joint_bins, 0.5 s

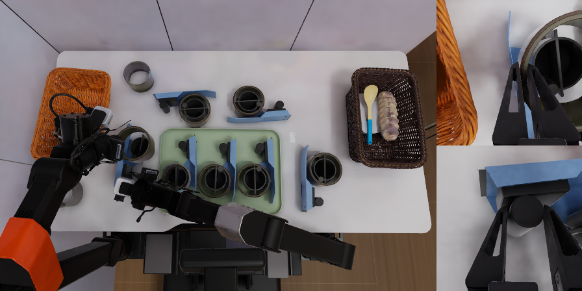R joints 73 142 -109 0 -7 -9, 205 271 45, 34 76 -55, 94 -30 16, 28. L joints -5 88 -65 35 -4 10, 312 291 116, 46 -12 -88, -27 -96 -1, 6. Camera 145 4 847, 20 1 -98, 1 -100 -1

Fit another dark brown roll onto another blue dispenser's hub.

128 128 128 128 128 128 0 127 131 156 97 128 127 0
